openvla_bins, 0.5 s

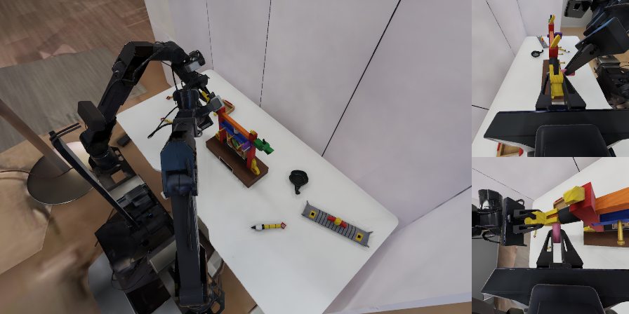R -111 -178 947, 23 -38 89, 51 83 22, 15. L -110 -227 963, 64 74 -20, -75 56 -36, 21. Camera 900, 0 -57 -82

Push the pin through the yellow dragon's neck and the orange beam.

128 128 128 128 128 128 0 128 128 128 129 129 127 94
